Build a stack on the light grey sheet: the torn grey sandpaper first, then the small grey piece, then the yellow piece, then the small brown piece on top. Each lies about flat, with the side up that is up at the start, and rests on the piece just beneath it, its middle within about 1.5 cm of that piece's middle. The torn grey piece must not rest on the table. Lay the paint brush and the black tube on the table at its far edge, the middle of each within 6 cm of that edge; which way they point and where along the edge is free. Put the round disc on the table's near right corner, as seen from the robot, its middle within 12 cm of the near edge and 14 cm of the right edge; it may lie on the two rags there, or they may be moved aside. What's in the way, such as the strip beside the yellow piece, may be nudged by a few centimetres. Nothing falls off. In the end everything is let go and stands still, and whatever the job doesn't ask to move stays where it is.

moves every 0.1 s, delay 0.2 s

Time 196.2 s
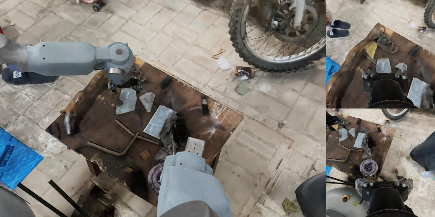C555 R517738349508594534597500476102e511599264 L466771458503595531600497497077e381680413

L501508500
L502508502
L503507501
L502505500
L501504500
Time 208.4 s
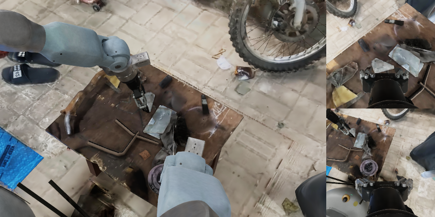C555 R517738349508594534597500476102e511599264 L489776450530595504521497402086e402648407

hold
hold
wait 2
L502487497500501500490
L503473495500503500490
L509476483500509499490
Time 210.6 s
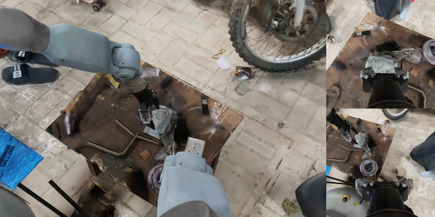C555 R517738349508594534597500476102e511599264 L499770426530595493485497401086e406642404

L499502500e496505504
hold
hold
hold
hold
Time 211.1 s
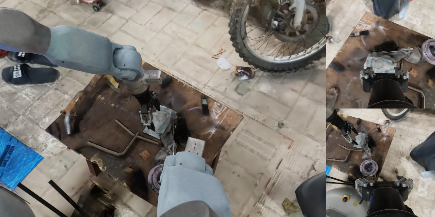C555 R517738349508594534597500476102e511599264 L499771425529595492484497401086e406644404

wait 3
L500503500
L500506500
L500505499500501500514
L501502499500501500513
L501500499500501500510
hold
hold
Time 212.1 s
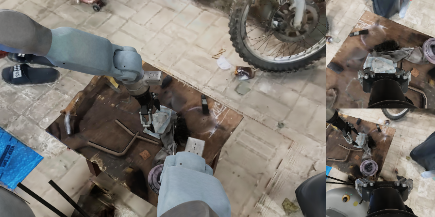C555 R517738349508594534597500476102e511599264 L500772425529595492483497401096e406645404

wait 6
L497488501500495500500
L493476503500490500500
L488472511500485499460
L482478516500482499460
L476489521500482500460
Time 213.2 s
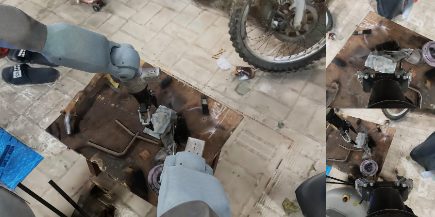C555 R517738349508594534597500476102e511599264 L497767427530595495493497400093e403641405

L476495524500483500460
L484499516500489500460
L484499517500488500460
L480498522500484500469e492491500
L483498519500489500483e498489497
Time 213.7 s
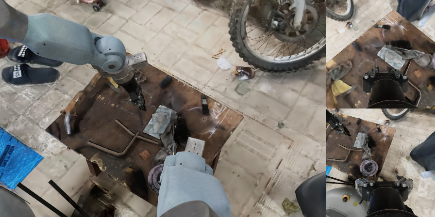C555 R517738349508594534597500476102e511599264 L487764437530595504521497402024e393637408

L482498520501489501500
L480499522500485500500
L483499519500489500500
L482500520500488500500
L480499523500484500500e495495500
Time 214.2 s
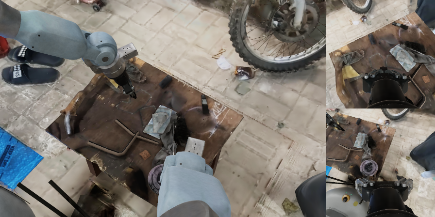C555 R517738349508594534597500476102e511599264 L477763448529595510543497410000e390635409

L483499519501488500500e498493498
L482498520501489501500
L479498523500485500500
L482498520501488500500
L482499521501488500500
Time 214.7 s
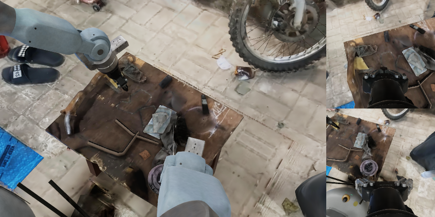C555 R517738349508594534597500476102e511599264 L468763457526595516563496422000e387634409

L482500521500485500500
L485500519500488500500
L486502515500491500500e485512507
L486503514500490500500e482516508
L485504514500490500500
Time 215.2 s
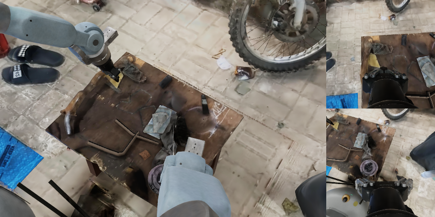C555 R517738349508594534597500476102e511599264 L459763467521595522578497437000e383635411

L491502510500492500500
L495501507500495500500
L494502507500496500500e486514506
L494503506499496500500e483517507
L494503505499495499500
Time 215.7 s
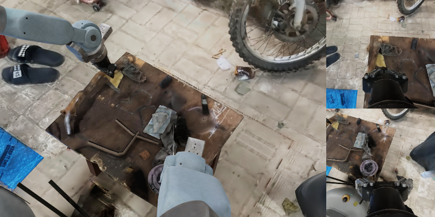C555 R517738349508594534597500476102e511599264 L454764472518595525585498448000e379639413

L496502505500496499500
L495502505500496500500
L493503505500496500500e490513504
L495502505e488515504
L498502501
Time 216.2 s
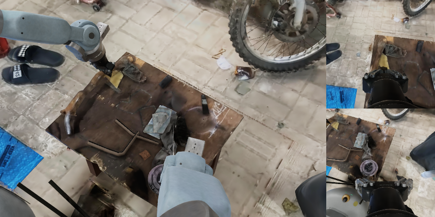C555 R517738349508594534597500476102e511599264 L451765475516595526589498454000e375644414

hold
hold
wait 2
L502507506
L505515511499501500500
L507519514
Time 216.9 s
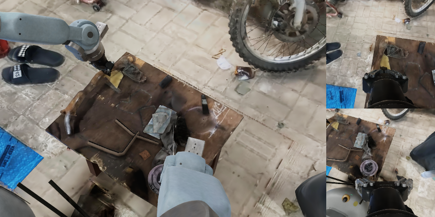C555 R517738349508594534597500476102e511599264 L450766476516595526589497455000e372648415

L507518516500502500500e511524501
L503515509e503520501
L499515500
L500509494
L503505491
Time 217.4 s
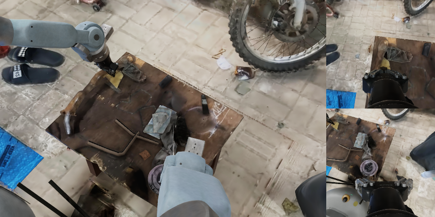C555 R517738349508594534597500476102e511599264 L453774481517595525588497453000e377656416

L506505487
L509505484
L512505480
L514505476e500507500
L515505475e499509501
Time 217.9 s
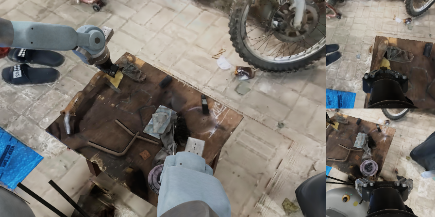C555 R517738349508594534597500476102e511599264 L453774480516595528589499454000e377656416

L512505478
L509505481
L510505480
L511505479
L513505477e501509500
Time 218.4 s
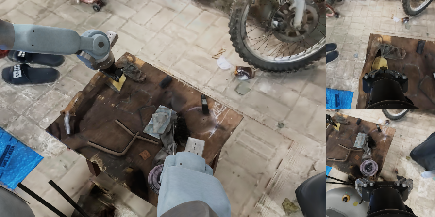C555 R517738349508594534597500476102e511599264 L458774475516595527589498454000e377658416

L514505476e501510500
L511506479
L507498487
L507491491
L501487499499501500540
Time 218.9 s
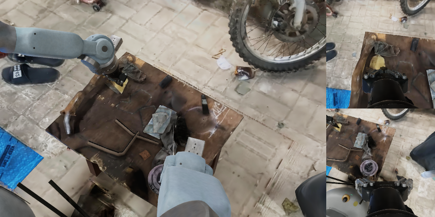C555 R517738349508594534597500476102e511599264 L462774469517595527589498454000e377660416

L494485510501500500540e489500502
L491491511500499500540e488504502
L495498506499499499540
L496501505500500500540
L497500504500500500530
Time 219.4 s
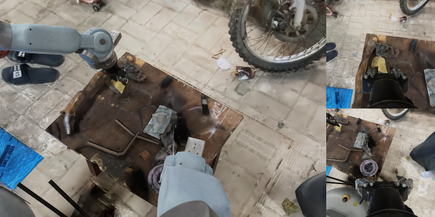C555 R517738349508594534597500476102e511599264 L461770470516595525588497453044e375659416

L498500501500500500515
hold
hold
hold
hold
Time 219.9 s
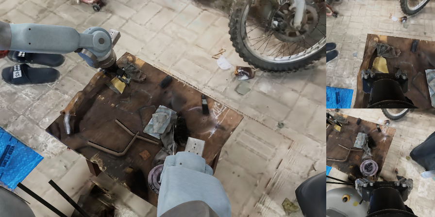C555 R517738349508594534597500476102e511599264 L460770471516595525588497453079e374660416

L499501503500500500460
L498502505500500500460
L496504507500499500460
L495506506500499500460
L494506507500499500460
L494506508500499500472
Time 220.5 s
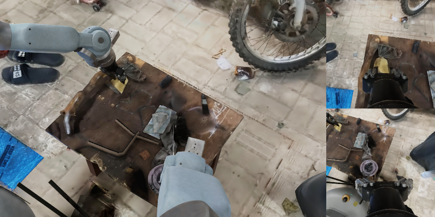C555 R517738349508594534597500476102e511599264 L459771473516595526589497454034e374660416

L495505508500499500490
L495505506
L496508502
L496512498
L500509494
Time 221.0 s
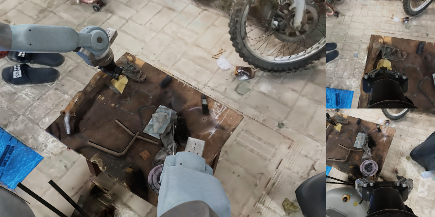C555 R517738349508594534597500476102e511599264 L457773476517595526589497454000e374662416

L504505491
L507505488
L509505485
L512505482
L513505480
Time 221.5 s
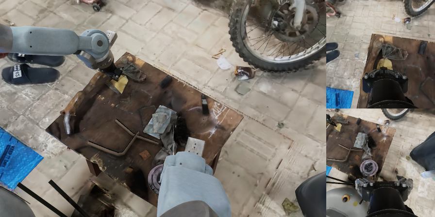C555 R517738349508594534597500476102e511599264 L457774476516595528590498456000e374662416

L513505479498502500500
L512505480
L511498485
L510491490497502500500
L504487495498501500540
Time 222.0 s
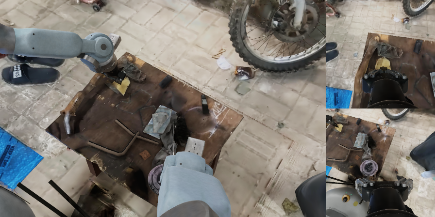C555 R517738349508594534597500476102e511599264 L460774472516595528590498456000e376662416

L498485504501500499540e491498501
L496491504501500499540e490501501
L497498501499500500540
L499501498499500501540
L500500500500500500529
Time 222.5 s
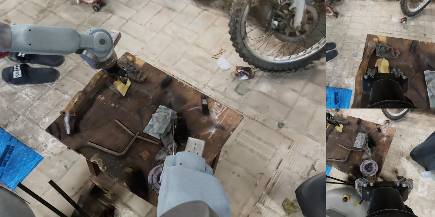C555 R517738349508594534597500476102e511599264 L461770471517595526589497454044e374661416

L501500499500500500514
L501500499500500500505
hold
hold
hold
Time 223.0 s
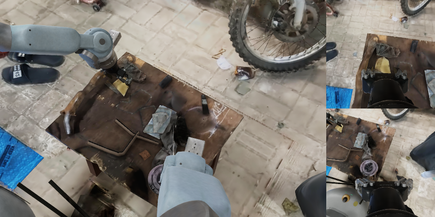C555 R517738349508594534597500476102e511599264 L461770471516595526589497454079e374661416

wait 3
L502504500
L502508501500501500500
L501509502
L499508503
L500508503500501500500
L500509502
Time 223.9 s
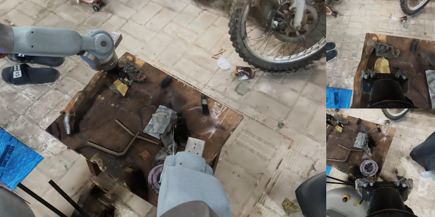C555 R517738349508594534597500476102e511599264 L461772471516595526589497454079e375663416

L499508502
L499505501500501500475
L500501501500501500475
L499501501500500500481
L498501500500500500491
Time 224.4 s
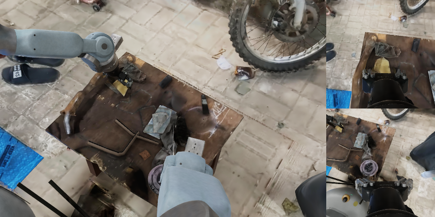C555 R517738349508594534597500476102e511599264 L462775472517595526588497452069e376664416

L498501500500500500491
L498501500500500500491
hold
hold
hold
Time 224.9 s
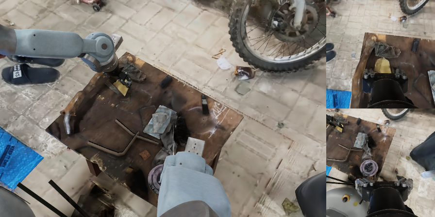C555 R517738349508594534597500476102e511599264 L462775472517595526588497452064e376664416

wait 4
L498500495
L497499490
L500486489499502501490
L503473490499503500490
L516473487501505499490
L525484478501507499490
L530493469500508499490
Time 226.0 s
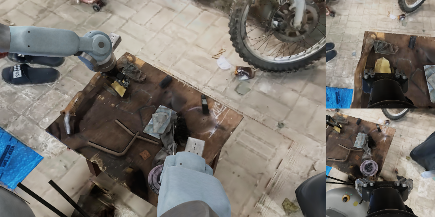C555 R517738349508594534597500476102e511599264 L461770467517595524587497450064e374661416

L529494471500508499490
L528495473501507499490
L529496472501507499490
L520496482500505500490
L520496483500504500490
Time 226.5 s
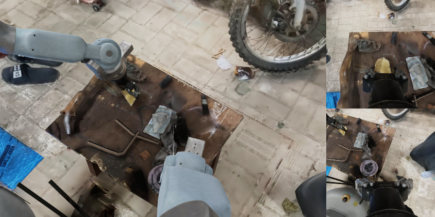C555 R517738349508594534597500476102e511599264 L473768454520595522580497440064e379659416

L523496480501505499490
L530496471500507499490
L520497481500505499490
L519497483500504499490
L519498482500504499490
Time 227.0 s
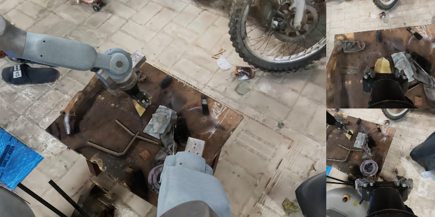C555 R517738349508594534597500476102e511599264 L483768443522595520574498432064e386659414

L522498478500505499490
L518498483500504499490
L514498488500503500490
L512500490500503500490
L511501492500503499490
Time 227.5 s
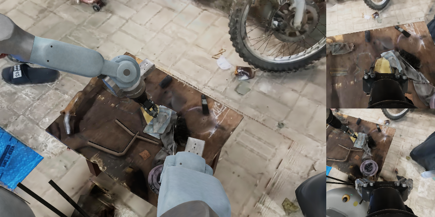C555 R517738349508594534597500476102e511599264 L491768435523595519569497427064e391660413

L509502493
L508502494500502499490
L508502494500502499490
L508502494500502500490e508496497
L508501494500502500490e509495496
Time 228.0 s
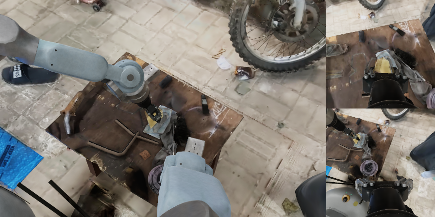C555 R517738349508594534597500476102e511599264 L494769431524595518565497424064e394660412

L507498497
L505497501
L504497501
L504497501
L504497500
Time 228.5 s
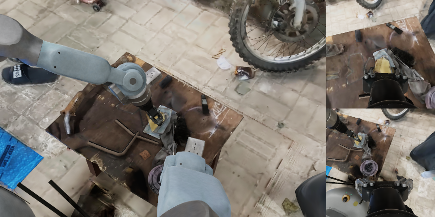C555 R517738349508594534597500476102e511599264 L495770429524596517564497423064e396660411

L504497500
L504497500
L504497500
L504497500
L503497501
L503497501
L502498500
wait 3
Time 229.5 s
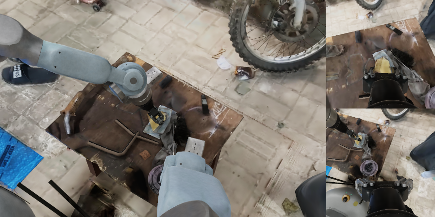C555 R517738349508594534597500476102e511599264 L496770429525595517564497423064e396660411

L502502500
L502505500
L501505500500501500514
L499504500500501500513
L498503500500500500510
L498503500
L498503499
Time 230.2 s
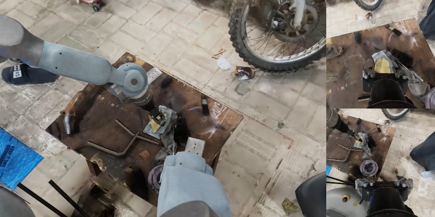C555 R517738349508594534597500476102e511599264 L497770430526595517563497423074e397660411

L498502500
L498502500
L498502500
L498502500
L498502500
L498502500
L498502500
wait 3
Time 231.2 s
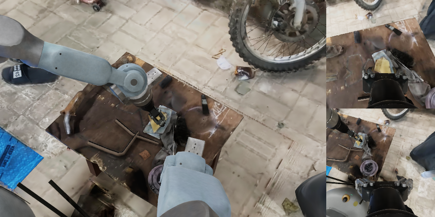C555 R517738349508594534597500476102e511599264 L497771429525595517563497423075e396660411

L498491498500505500500
L496482496500510500500
L496477494500514499466
L496479489500517499466
L495487487500519499475e493473500
L496492487500519499492e498472497
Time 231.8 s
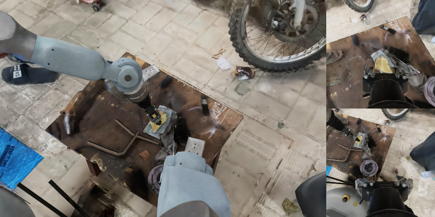C555 R517738349508594534597500476102e511599264 L495765427528595513551497414058e392656412

L493496490501519500500
L494498487501519500500
L494499486500519500500e501482496
L495499485500519500500e505479494
L495498487501519500500
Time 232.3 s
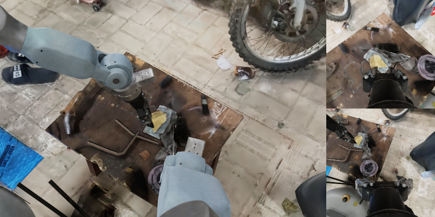C555 R517738349508594534597500476102e511599264 L494763420532595502518496402042e390647412

L495499486500519500500
L496499486500519499500
L496499487500518499500e511481491
L495499487500518500500e513481490
L494499490502519500500
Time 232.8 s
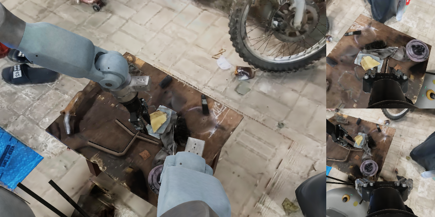C555 R517738349508594534597500476102e511599264 L492763411532594491484496401042e391641410

L496500491501519500500
L496500489500519500500
L497500488500518499500
L495501489500516499500
L496501491500511500500
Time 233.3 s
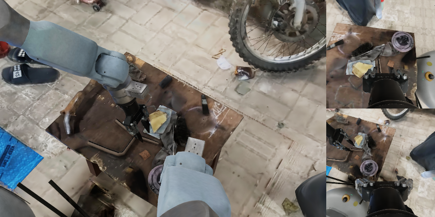C555 R517738349508594534597500476102e511599264 L490764404527594481451496413042e395636407

L498501493500510500500e497508504
L499501493501510500500e495510505
L499501492499508499500
L499501491499508499500
L498502494500509500500
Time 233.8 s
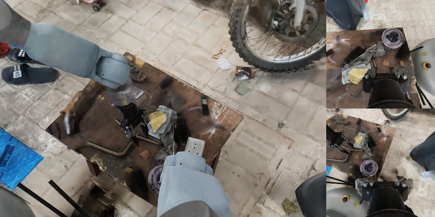C555 R517738349508594534597500476102e511599264 L488765399523594476434497425042e395638408

L497503494500510500500
L498502495500507500500e497509504
L499501498e495509505
L502499498
L502499499
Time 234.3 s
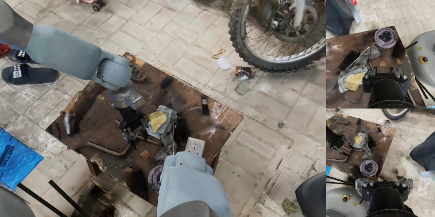C555 R517738349508594534597500476102e511599264 L486766395520594473425497434042e396640408

L500499500
hold
L502505498
L503510496
L504513495
L503507497e498512503
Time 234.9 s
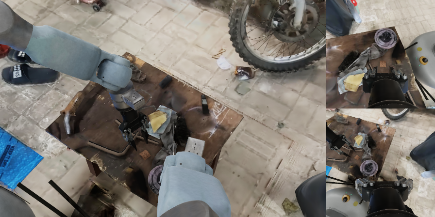C555 R517738349508594534597500476102e511599264 L487767395520594472425497434042e395642409

L503505499e496513504
L503505498
L502507497500499500500
L502507498
L503506496
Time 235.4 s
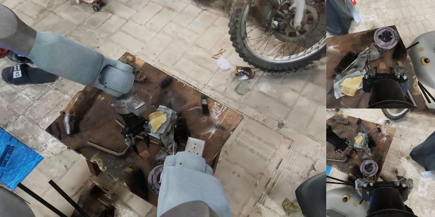C555 R517738349508594534597500476102e511599264 L488771393520594473425497434042e396647410

L503505497e498511503
L503502498500500500475e497510503
L502500499499499500475
L501499500500500500482
L500500501500500500491
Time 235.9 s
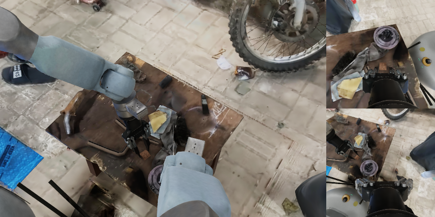C555 R517738349508594534597500476102e511599264 L489774392520594473425497434031e396650410

L500500500500500500491
L500499500500500500491
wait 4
L500486500
L500473501
L507472515
L510480527e497502502
L511487532501498499490e498508502
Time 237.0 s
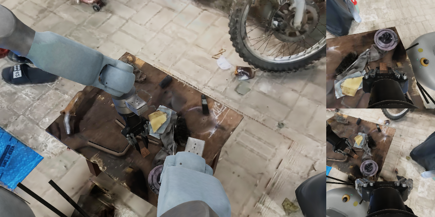C555 R517738349508594534597500476102e511599264 L489768393519594472425496434027e395648410

L513493532
L512499534
L512501537
L511502537e511520498
L510503534501498500490e510522498
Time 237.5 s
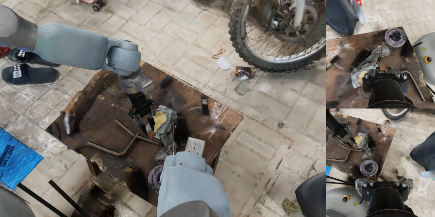C555 R517738349508594534597500476102e511599264 L494763408521594472426497433026e396650410

L511502526
L509501520
L506501515
L504505511
L502509507
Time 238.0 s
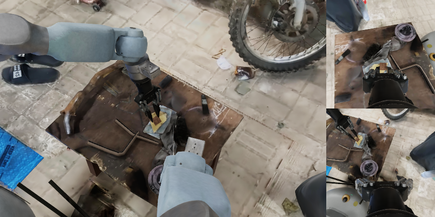C555 R517738349508594534597500476102e511599264 L498763421521594473427497432026e401657409

L501510504e503515499
L501509504e502515499
L503507502
L502507504
L502507503
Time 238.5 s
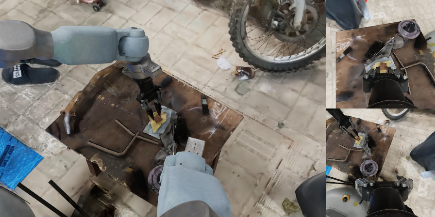C555 R517738349508594534597500476102e511599264 L499767424521594474427497432026e403662408

L501505502
L500502501
hold
hold
hold
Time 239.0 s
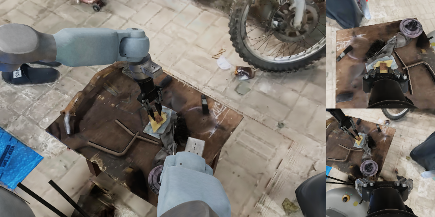C555 R517738349508594534597500476102e511599264 L500768425521594474427497432026e404664407

L500501500500500500515
L500501499500500500515
L500501499500500500512
hold
hold
hold
